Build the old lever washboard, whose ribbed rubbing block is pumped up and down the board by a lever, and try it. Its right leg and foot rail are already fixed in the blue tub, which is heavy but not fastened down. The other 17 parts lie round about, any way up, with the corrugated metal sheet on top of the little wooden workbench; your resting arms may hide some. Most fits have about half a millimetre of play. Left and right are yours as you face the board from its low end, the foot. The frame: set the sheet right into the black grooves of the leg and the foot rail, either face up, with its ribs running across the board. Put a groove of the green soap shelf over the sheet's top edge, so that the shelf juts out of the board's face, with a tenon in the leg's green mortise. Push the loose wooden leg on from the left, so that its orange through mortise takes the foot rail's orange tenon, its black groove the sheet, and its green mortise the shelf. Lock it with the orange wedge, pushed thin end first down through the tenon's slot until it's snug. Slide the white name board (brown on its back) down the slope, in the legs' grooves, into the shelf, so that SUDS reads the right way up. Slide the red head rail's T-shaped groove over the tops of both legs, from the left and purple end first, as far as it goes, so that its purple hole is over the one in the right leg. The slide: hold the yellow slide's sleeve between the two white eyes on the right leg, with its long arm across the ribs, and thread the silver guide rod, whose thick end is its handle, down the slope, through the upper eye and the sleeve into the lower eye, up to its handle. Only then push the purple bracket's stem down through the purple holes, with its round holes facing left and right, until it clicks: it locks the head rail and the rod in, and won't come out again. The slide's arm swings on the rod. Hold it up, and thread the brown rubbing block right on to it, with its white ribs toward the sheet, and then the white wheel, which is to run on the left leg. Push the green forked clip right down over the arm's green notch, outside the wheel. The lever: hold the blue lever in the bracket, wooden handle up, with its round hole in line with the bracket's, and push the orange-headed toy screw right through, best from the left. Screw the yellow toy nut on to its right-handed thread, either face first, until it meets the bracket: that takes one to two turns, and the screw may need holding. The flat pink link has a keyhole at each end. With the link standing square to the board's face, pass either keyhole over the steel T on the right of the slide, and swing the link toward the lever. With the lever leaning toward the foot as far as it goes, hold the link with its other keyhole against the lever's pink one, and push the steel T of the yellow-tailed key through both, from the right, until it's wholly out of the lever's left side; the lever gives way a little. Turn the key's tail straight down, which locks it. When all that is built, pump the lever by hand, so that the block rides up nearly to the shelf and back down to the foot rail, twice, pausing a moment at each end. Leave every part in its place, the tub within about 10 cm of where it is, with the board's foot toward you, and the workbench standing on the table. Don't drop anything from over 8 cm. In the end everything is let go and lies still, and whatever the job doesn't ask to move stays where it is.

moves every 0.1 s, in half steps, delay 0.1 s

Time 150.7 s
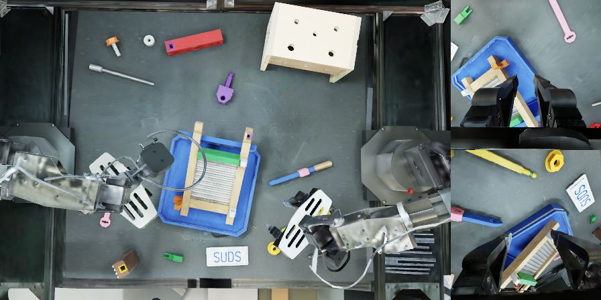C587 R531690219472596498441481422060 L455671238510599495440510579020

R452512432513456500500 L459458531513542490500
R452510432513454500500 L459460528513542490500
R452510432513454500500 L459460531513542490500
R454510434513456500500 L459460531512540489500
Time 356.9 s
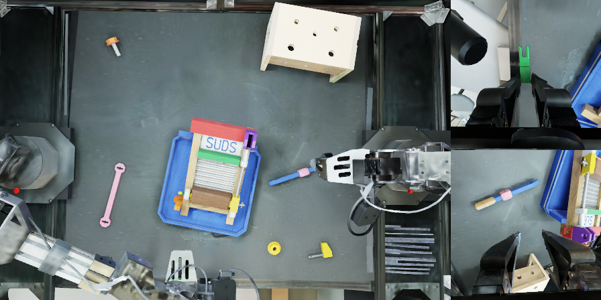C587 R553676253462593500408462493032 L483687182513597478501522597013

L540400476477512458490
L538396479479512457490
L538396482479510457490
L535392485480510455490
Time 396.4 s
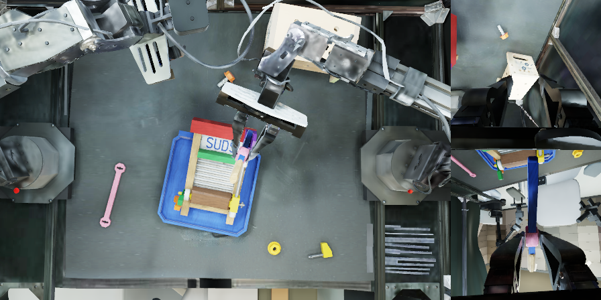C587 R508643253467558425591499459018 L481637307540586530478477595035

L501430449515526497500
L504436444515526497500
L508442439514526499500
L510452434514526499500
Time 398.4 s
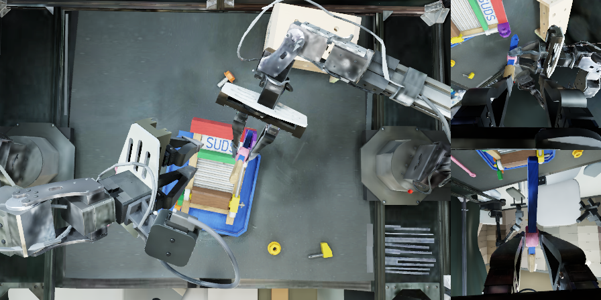C587 R508643252468558425591499459018 L492615253563572528528445579035

L524522461503504503500
L522522464503504503500
L518518471503504503500
L516516477
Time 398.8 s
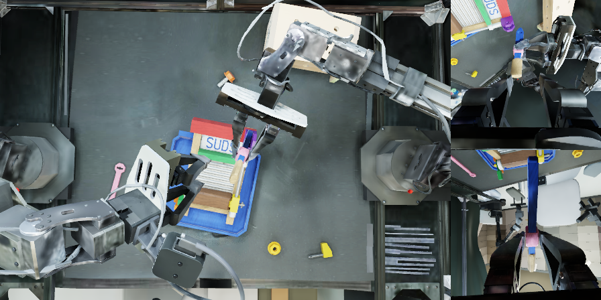C587 R508643252468558425591499459018 L494616247564572527530444577035

L516516477502502504500
L516516480502502501500
L515516481
L515518481502502501500
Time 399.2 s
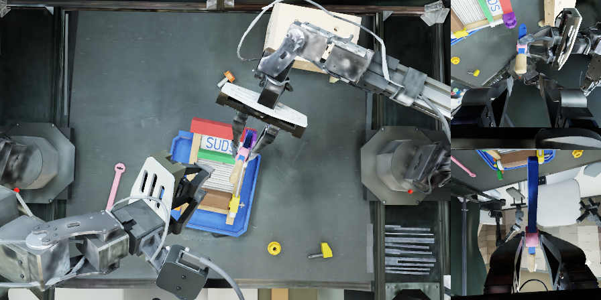C587 R508643252468558425591499459018 L496616244565571527531443576036

L513518485
L510518490
L509516495
L509516495
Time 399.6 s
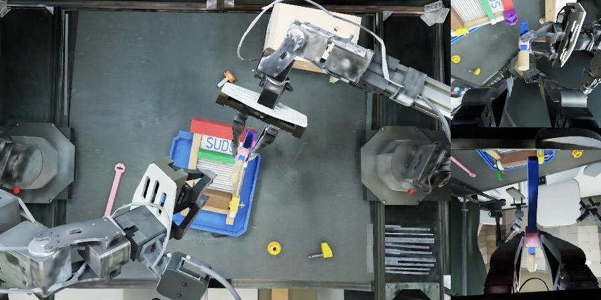C587 R508643252468558425591499459018 L496617243565571527532442575036

L509516495
L509516495
L507512495
L504504498
hold
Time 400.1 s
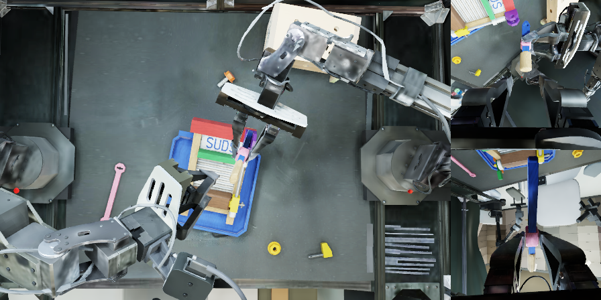C587 R508643252468558425591499459018 L497619243564572527532443575036

hold
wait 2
L512516507
L523530513
L524534515
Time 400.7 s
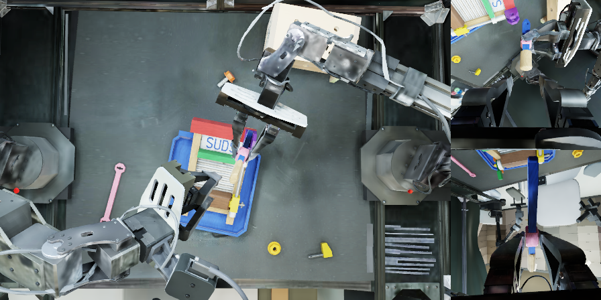C587 R508643252468558425591499459018 L499619242565571526532442575036

L520536519500498500500
L517532517
L517532517
L513528513
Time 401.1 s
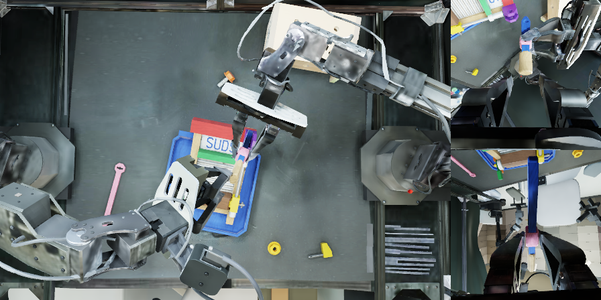C587 R508643252468558425591499459018 L503624244566570526532442575036

L510524513
L508522509
L508524512
L508522512
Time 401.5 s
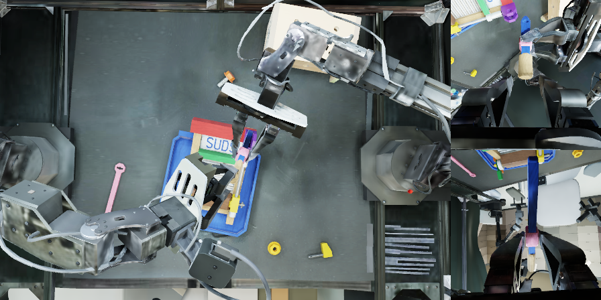C587 R508643252468558425591499459018 L505626245566570526532442575036

L508522512
L505520512
L501516508
L498512509
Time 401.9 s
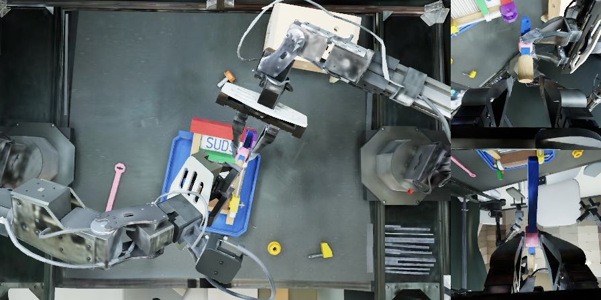C587 R508643252468558425591499459018 L506627246566570526532442575036

L499512507
L498512506
L498510506
L498508506
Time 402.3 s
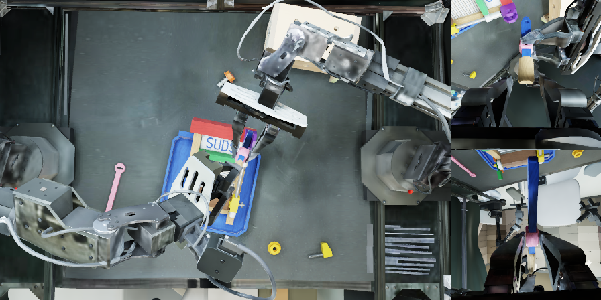C587 R508643252468558425591499459018 L506628246566571526532442575036

L499502504
hold
hold
hold
L500500500500500500465
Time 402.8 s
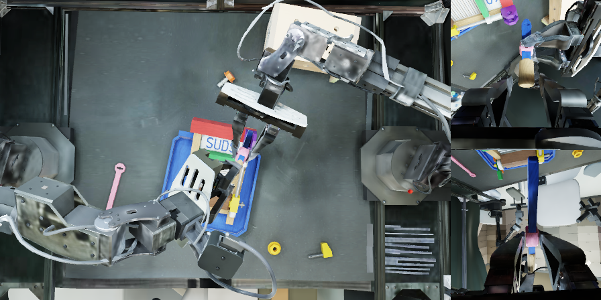C587 R508643252468558425591499459018 L506629246565571527532443575036

L499500502500500500465
L499500502500500500478
L500502500500500500479
L500502500500500500479
L500500500500500500479
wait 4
R500500500499500502514
R500500500499500502510
